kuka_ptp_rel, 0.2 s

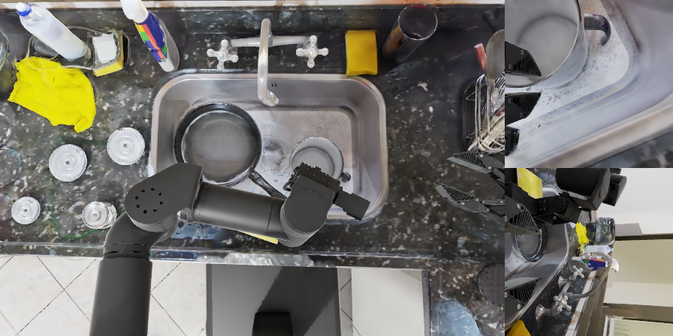R joints 24 -44 -44 -114 -49 21 78, 370 -327 365, 41 91 -12, 91 -41 0, 54. L joints -77 3 -100 -103 -1 74 -67, 358 -93 89, 5 -2 -100, -89 45 -5, 22. Camera 291 -3 1017, 13 6 -99, 0 -100 -6

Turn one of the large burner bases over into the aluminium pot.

R: GRIP(55.0)
L: PTP_REL {A1 -2.78, A2 -1.11, A3 -0.13, A4 -1.03, A5 0.55, A6 2.67, A7 -2.40}
L: GRIP(22.5)
